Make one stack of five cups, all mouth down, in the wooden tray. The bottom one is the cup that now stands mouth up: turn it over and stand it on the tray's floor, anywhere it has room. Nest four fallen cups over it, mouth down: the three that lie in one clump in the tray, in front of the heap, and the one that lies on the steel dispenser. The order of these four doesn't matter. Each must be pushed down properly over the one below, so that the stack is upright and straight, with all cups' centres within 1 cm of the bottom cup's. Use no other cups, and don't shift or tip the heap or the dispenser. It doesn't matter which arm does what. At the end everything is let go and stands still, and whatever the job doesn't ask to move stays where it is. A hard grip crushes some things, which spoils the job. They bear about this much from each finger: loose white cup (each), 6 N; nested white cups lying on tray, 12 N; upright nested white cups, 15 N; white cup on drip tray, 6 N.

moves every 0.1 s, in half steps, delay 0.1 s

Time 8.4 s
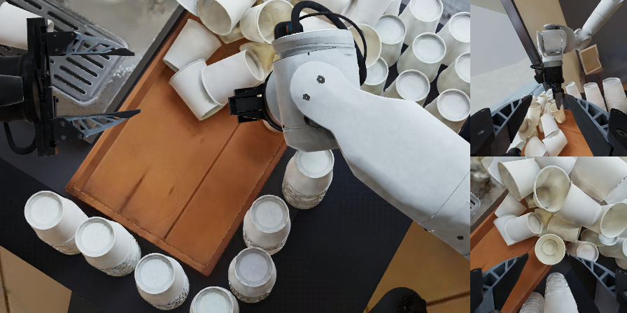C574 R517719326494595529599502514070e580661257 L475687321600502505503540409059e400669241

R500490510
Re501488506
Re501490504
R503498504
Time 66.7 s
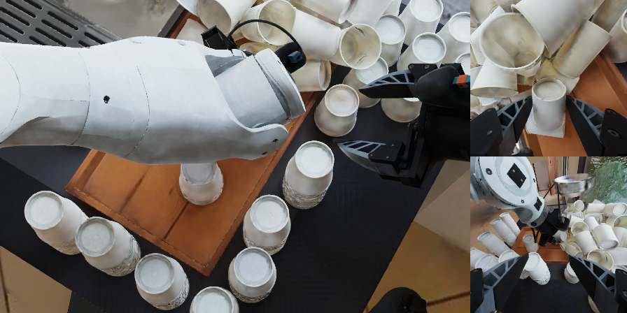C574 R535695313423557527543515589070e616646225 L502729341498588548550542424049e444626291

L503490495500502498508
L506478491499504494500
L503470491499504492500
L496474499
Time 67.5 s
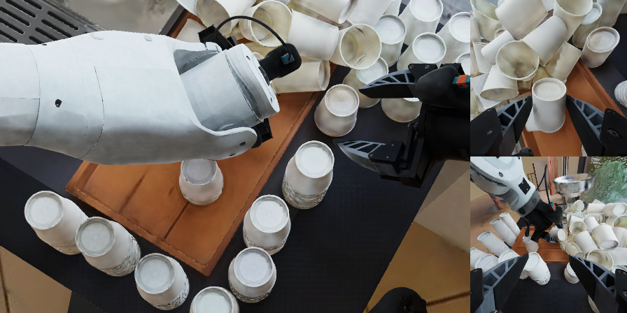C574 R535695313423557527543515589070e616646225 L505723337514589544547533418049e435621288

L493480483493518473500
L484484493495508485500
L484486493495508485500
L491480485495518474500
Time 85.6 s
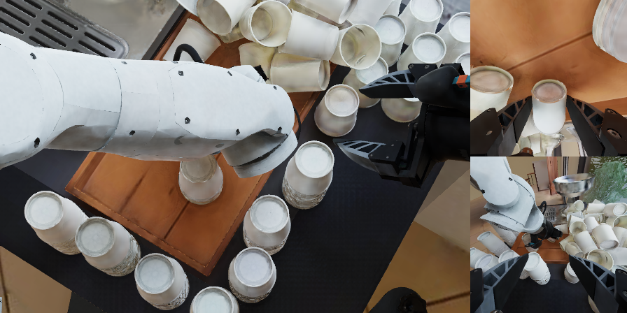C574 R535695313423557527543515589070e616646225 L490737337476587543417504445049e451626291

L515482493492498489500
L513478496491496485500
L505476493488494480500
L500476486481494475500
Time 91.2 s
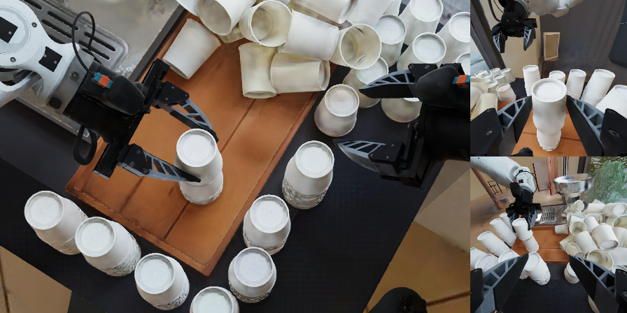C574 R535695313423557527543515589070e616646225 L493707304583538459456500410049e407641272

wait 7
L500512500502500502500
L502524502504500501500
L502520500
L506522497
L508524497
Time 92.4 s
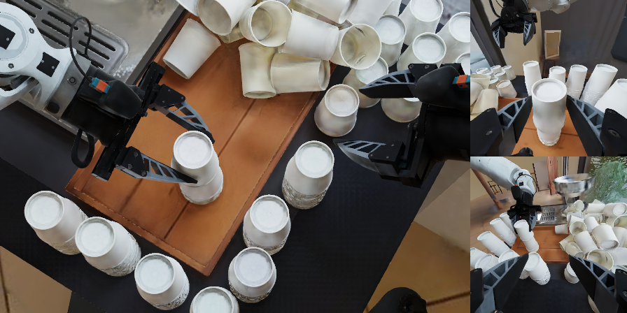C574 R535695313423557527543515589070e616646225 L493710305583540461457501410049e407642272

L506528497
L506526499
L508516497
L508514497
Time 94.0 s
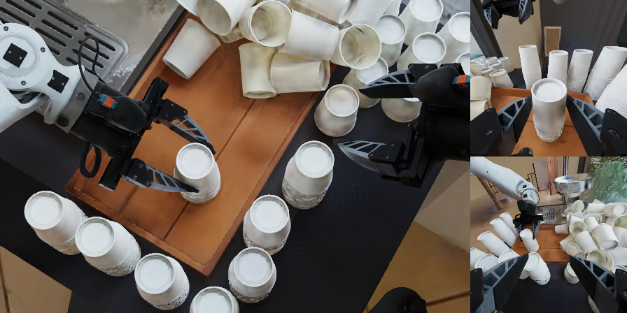C574 R535695313423557527543515589070e616646225 L492722305583540461457501410049e411647274

L508510497
L508510497
L508510497
L508510497
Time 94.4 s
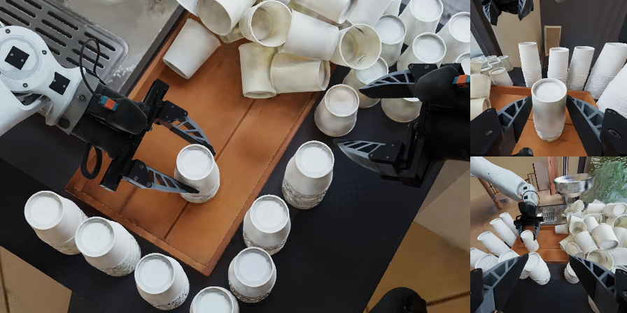C574 R535695313423557527543515589070e616646225 L492724305583540461457501410049e412648274

L508508497
L508506497
L507504495
L507504495
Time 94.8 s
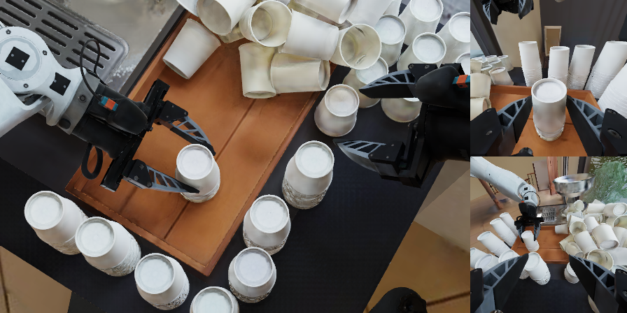C574 R535695313423557527543515589070e616646225 L492724305583540461457501410049e413649274

L507504495
L507504495
L505504495
L505504495
L503504495
L503504495
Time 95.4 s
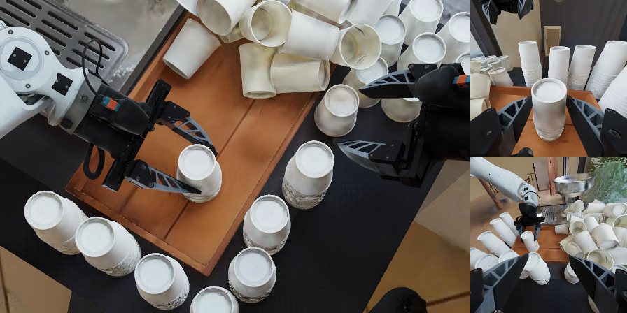C574 R535695313423557527543515589070e616646225 L493725305583539461457501410050e413649274

L504504497
L504504497
L503504495
L501504496
L501504496
L501504496
L501504496
L501504496
L501504496500500502514
L501504496500500502513
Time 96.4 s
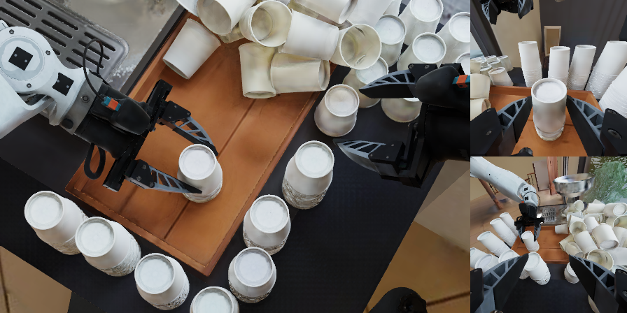C574 R535695313423557527543515589070e616646225 L493725305583540461457501410052e413649274

L500498498500500500507
L499496504
L499498504
hold
L493490507
L486480511504502501500
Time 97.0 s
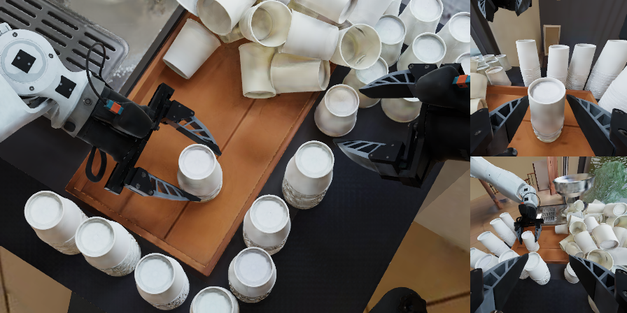C574 R535695313423557527543515589070e616646225 L493725304582540460456501410062e413649274

L482474513
L484476513504502501500
L482478511513512506500
L480480512524520512500
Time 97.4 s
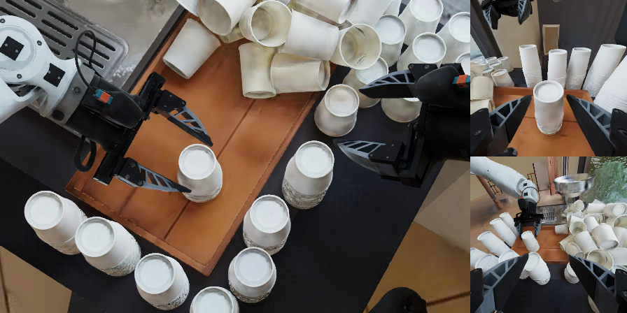C574 R535695313423557527543515589070e616646225 L490721306581543459453503412062e412646274

L482478513529524513500
L482480511527524514500
L482484513527524514500
L480486516527524514500
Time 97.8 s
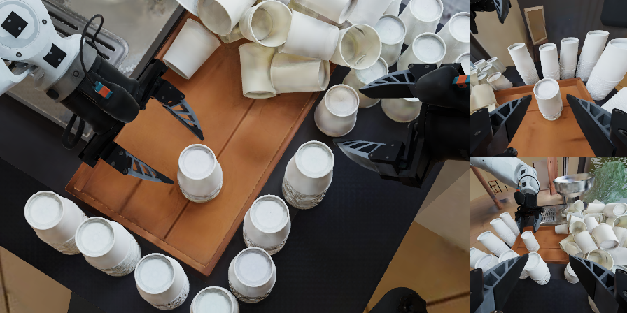C574 R535695313423557527543515589070e616646225 L486718308568559456438514423062e411640275

L485488519527524514500
L487490521527524514500
L494492521527526514500
L502494520527526514500
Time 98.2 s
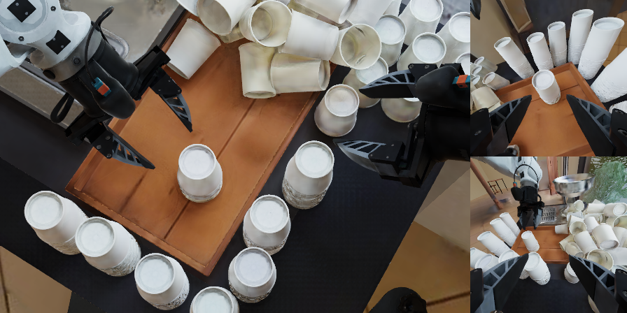C574 R535695313423557527543515589070e616646225 L482717312553574458424520438062e411635277

L508496521525526514500
L507496519525526514500
L510498521527528514500
L508500521527528514500
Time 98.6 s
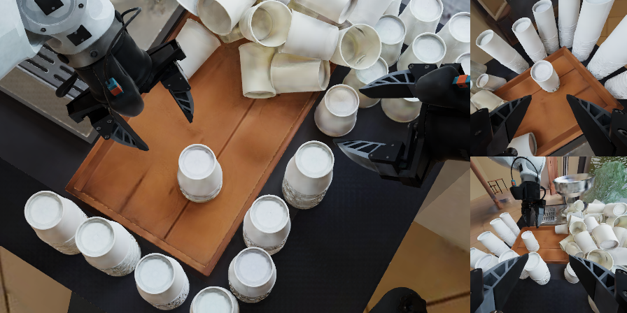C574 R535695313423557527543515589070e616646225 L481717317538586465413521456062e414632279

L511500518525526514500
L511500518525526514500
L512502520525528514500
L512502520525528514500
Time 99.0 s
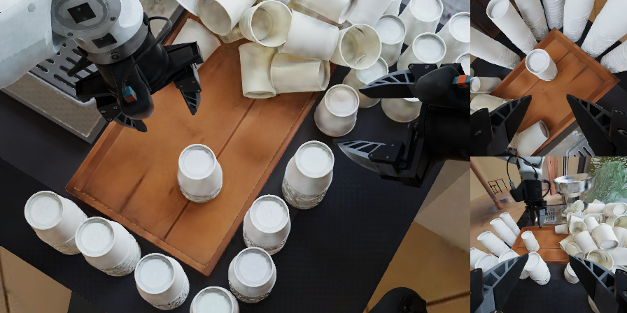C574 R535695313423557527543515589070e616646225 L481717322523595477404517477062e416629281

L511504518525528514500
L511504518525526514500
L513506518525526514500e511508506
L514506520525528514500e513510506
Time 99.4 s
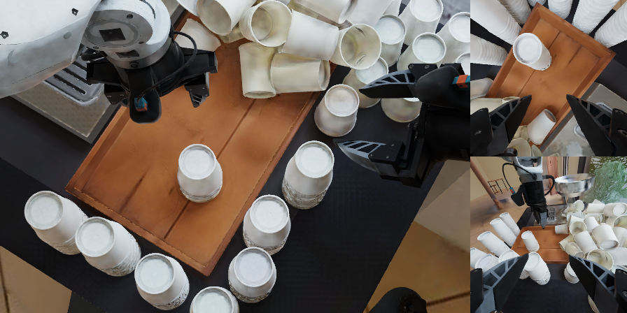C574 R535695313423557527543515589070e616646225 L482718327509599492400509497062e419628282

L515508516522528512500
L515508516522528512500
L513510518523528514500
L513512518523526514500
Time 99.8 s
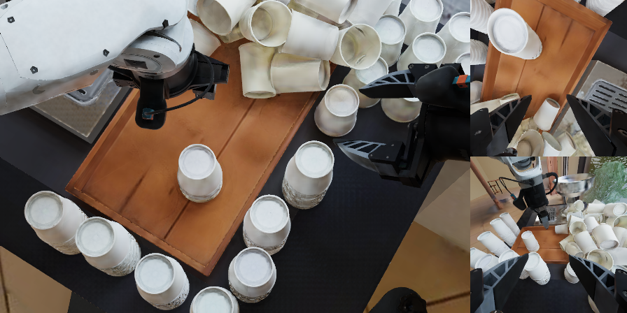C574 R535695313423557527543515589070e616646225 L483720332499599510402497517062e421629283

L513512518523526514500
L513512514521526513500
L511510506514518508500
L511510506511514506500
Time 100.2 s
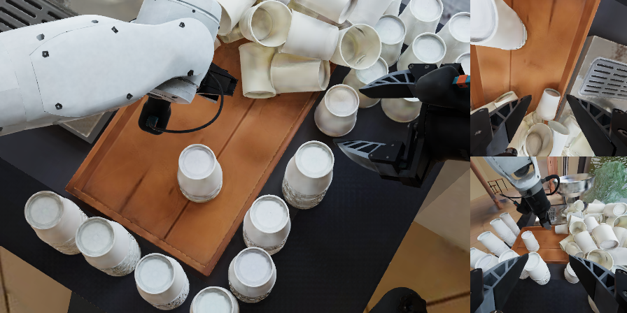C574 R535695313423557527543515589070e616646225 L484721337493596527406484532062e423630284

L510508512514516508500
L512508510514518508500
L511508504509512506500
L511508502507510505500
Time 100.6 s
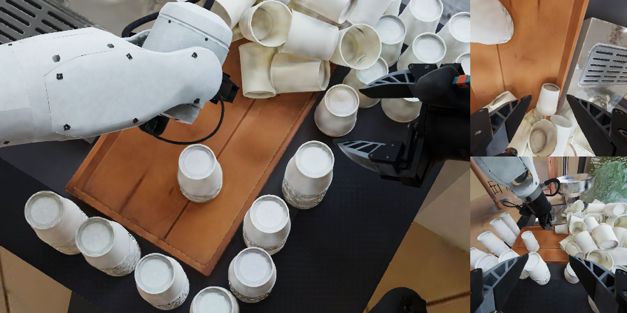C574 R535695313423557527543515589070e616646225 L484722340491593537411476538062e424631285

L509506506509512506500e504514501
L509508506507512505500e504514501
L511508502507510503500
L509506505507510505500
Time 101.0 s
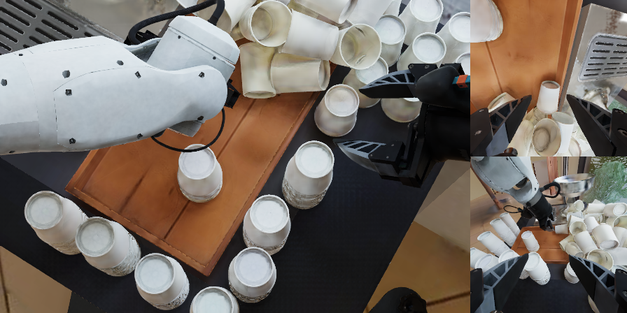C574 R535695313423557527543515589070e616646225 L485723342490590543415470543062e425633285

L509506503505510505500
L509506505505508503500
L507506505507508503500
L509506505507508503500
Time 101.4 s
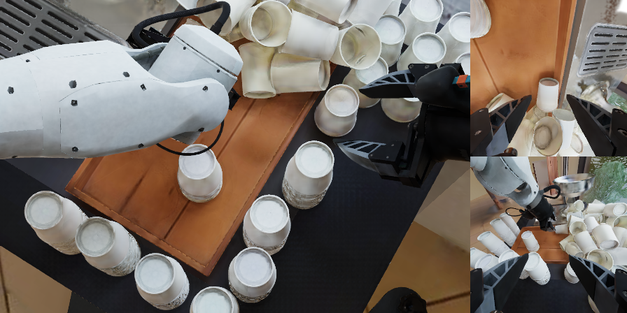C574 R535695313423557527543515589070e616646225 L485724344490587548418466546062e425633285

L511506502505508503500
L511506502505508503500
L509506505505508503500
L509506505505508503500
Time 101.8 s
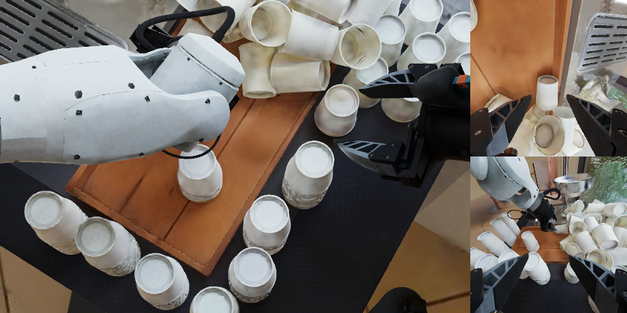C574 R535695313423557527543515589070e616646225 L486724345490585552421462548062e426634285

L509506505507508505500
L507506503505506503500
L506504499
L506502497
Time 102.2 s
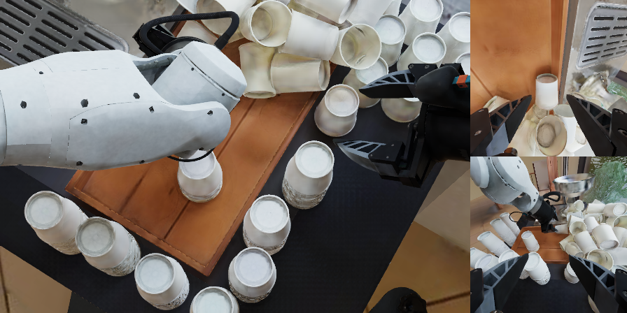C574 R535695313423557527543515589070e616646225 L486725347490583555424458549062e427634285

L506502497
L506502497
L506500499
hold
hold
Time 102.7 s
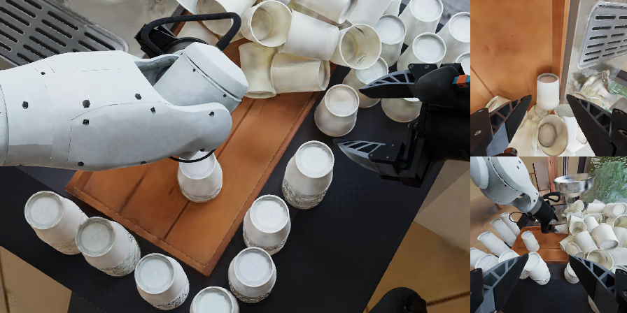C574 R535695313423557527543515589070e616646225 L487725346491583555424458550062e427634286

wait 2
L501508504
L499516508
L497522509
L497514505
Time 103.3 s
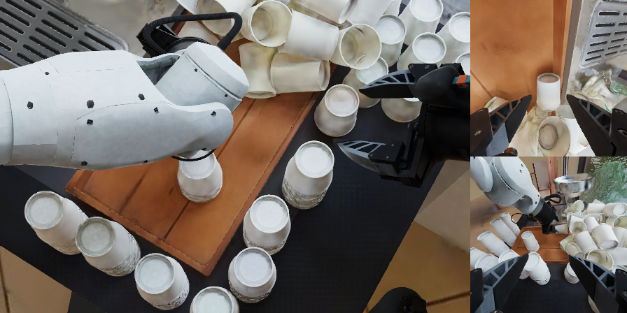C574 R535695313423557527543515589070e616646225 L487727348491583555424458550062e428635286

L499512504
L499512508
L497514509
L497512507
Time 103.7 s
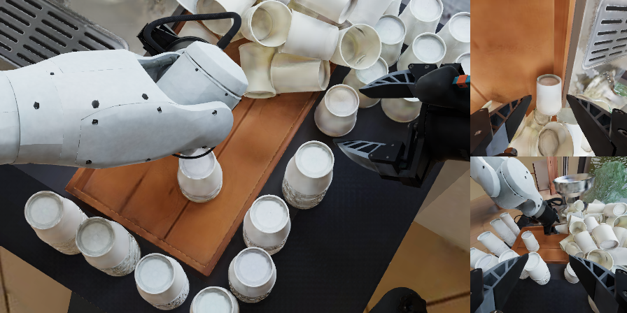C574 R535695313423557527543515589070e616646225 L487730349491583555424458550062e429636286

L499512504
L499510506
L499510506
L499508504
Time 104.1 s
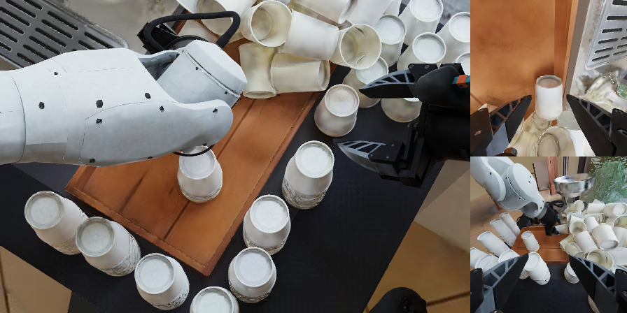C574 R535695313423557527543515589070e616646225 L487732350491583555424458550062e430637286

L498508502
L499508504
L499508504
L499508504
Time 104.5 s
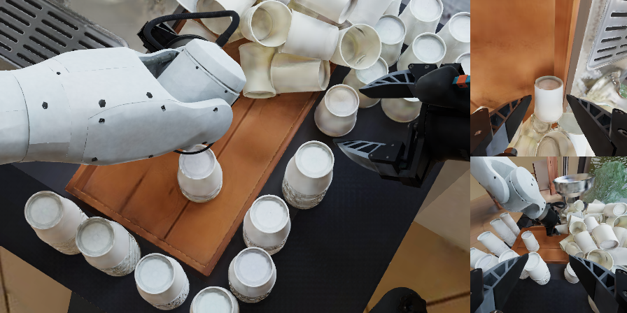C574 R535695313423557527543515589070e616646225 L486733351491583555424458550062e431638286

L499508504
L499508504
L499508504
L499510504
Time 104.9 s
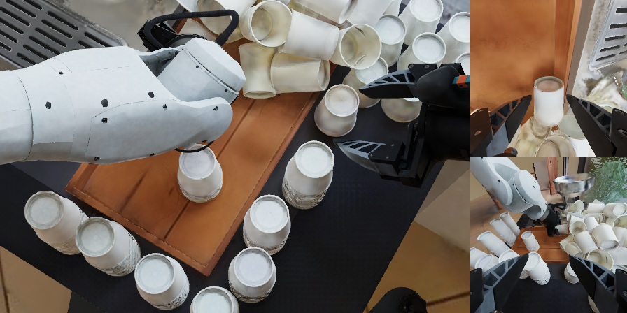C574 R535695313423557527543515589070e616646225 L486734352491583555424458550062e431638287

L499508504
L498504502
hold
hold
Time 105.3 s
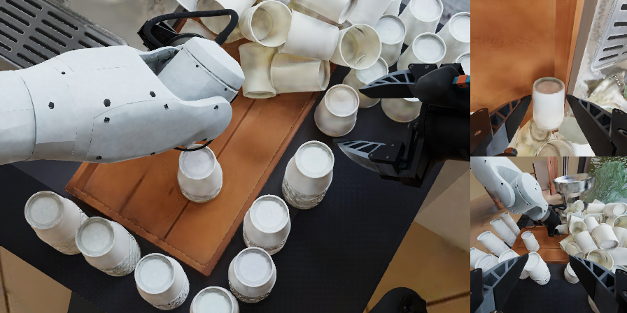C574 R535695313423557527543515589070e616646225 L486735353491583555424458550062e432639287

hold
L500500500500500500495
L500500500500500500495
L500500500500500500495
L500500500500500500495
L500500500500500500495
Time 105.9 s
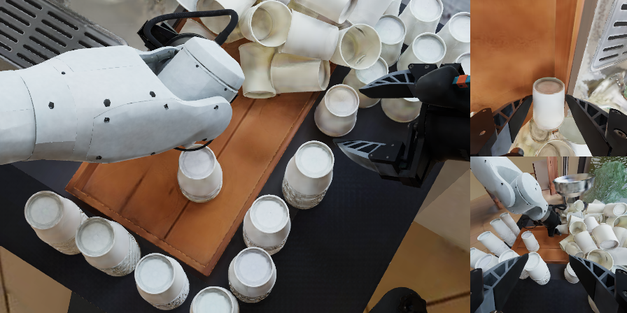C574 R535695313423557527543515589070e616646225 L486735353491583555424458550056e432639287

L500500500500500500495
L500500500500500500495
L500500500500500500495
L500500500500500500495
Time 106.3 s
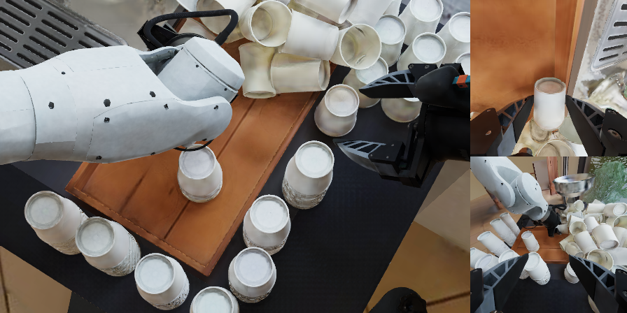C574 R535695313423557527543515589070e616646225 L486735353491583555424458550050e432639287

L500500500500500500495
L500500500500500500495
L498492490497496496508
L497484482493490493500
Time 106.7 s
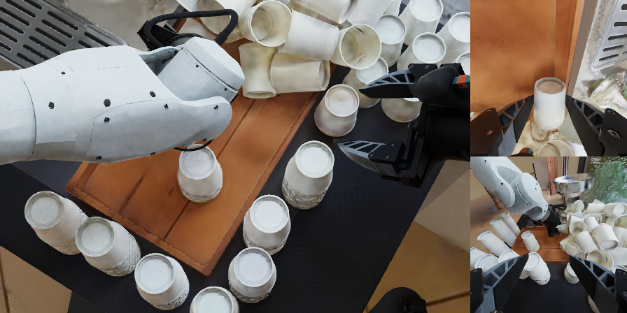C574 R535695313423557527543515589070e616646225 L486735352491583555424459550049e432639287

L493478481493488493500
L490472490490484490500
L492472489485480486500
L490472500490482488500
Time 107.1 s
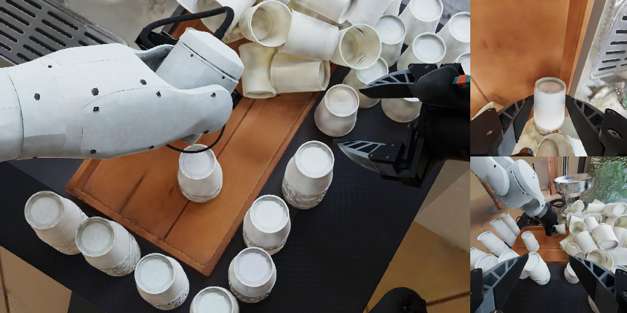C574 R535695313423557527543515589070e616646225 L487732348492588547417468546049e429637286

L493476495488482488500
L492476487483478485500
L493478495488482490500
L489480494488482488500
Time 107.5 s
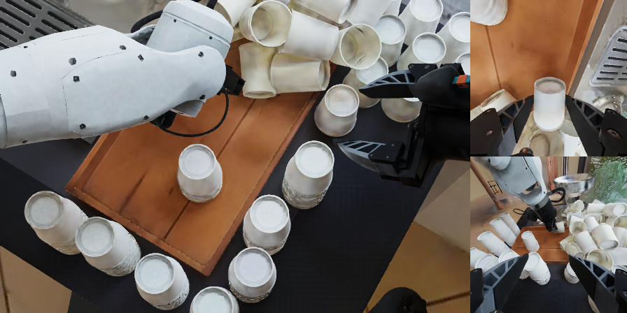C574 R535695313423557527543515589070e616646225 L487728345495593537409480537049e427635285

L493482483483478485500
L491482494490484490500
L495482493488484488500
L493482483481476483500
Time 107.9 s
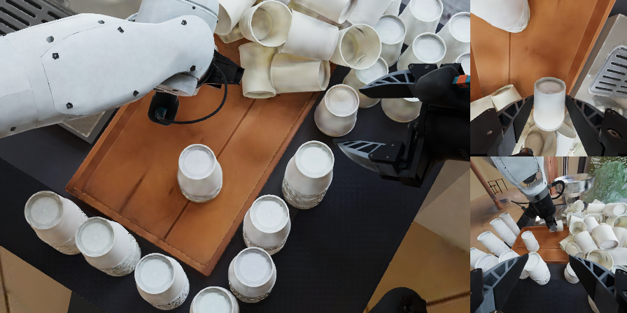C574 R535695313423557527543515589070e616646225 L487725341500597526404492528049e424634284

L489484496490484490500
L491484495488484490500e482506491
L494480487481478483500e480506489
L494478487478474480500
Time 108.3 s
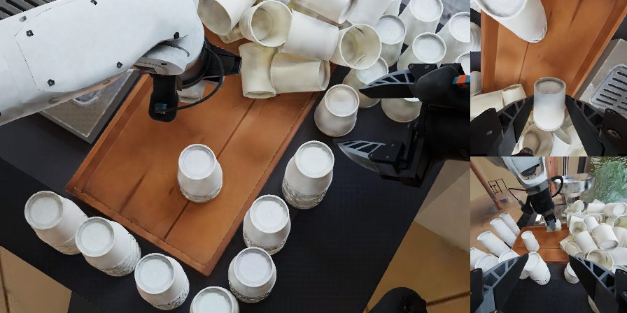C574 R535695313423557527543515589070e616646225 L488722338507599515401504516049e422634283

L489480486476476482500
L491478485476476482500
L492476487478476482500
L492476489476476482500
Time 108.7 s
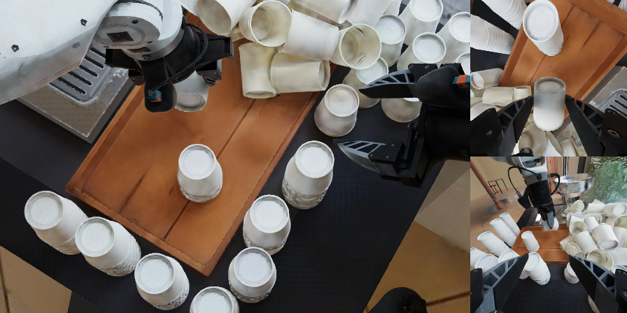C574 R535695313423557527543515589070e616646225 L488718334519598499402519497049e419634282

L492476487476476482500
L492478489476478482500
L492478487475478484500
L490480488475478484500
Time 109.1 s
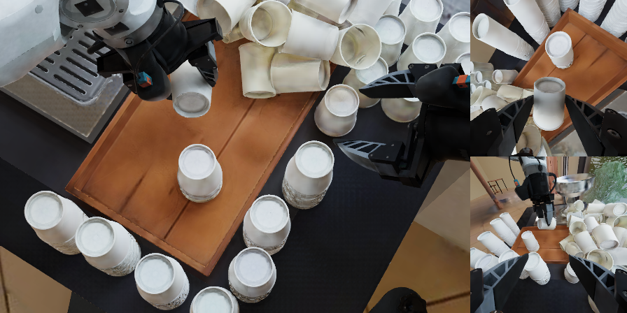C574 R535695313423557527543515589070e616646225 L489714330534593485407530478049e416634280

L492478487474478482500e483516487
L492480487473478483500e483516487
L494480487473478483500
L491480485473478485500
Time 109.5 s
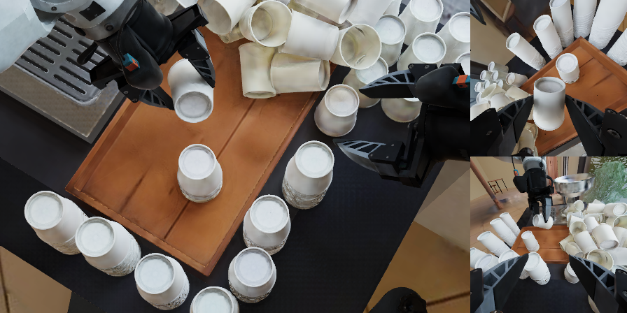C574 R535695313423557527543515589070e616646225 L490709326548584474416535459049e415636279

L491480485473478486500
L493482483473478486500
L493482481471478485500
L492486479471480487500
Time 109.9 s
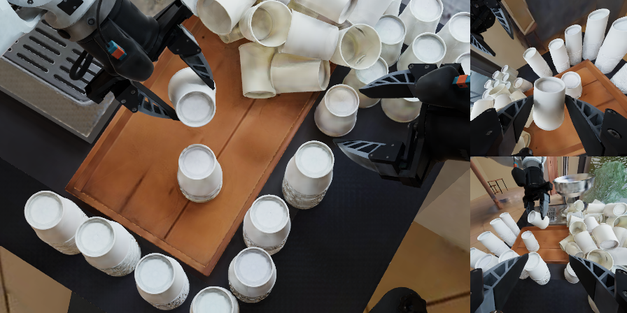C574 R535695313423557527543515589070e616646225 L490704322561571466428534440049e412638277

L492488479471480487500
L492492487482488493500
L490498488485488495500
L497492482478484490500
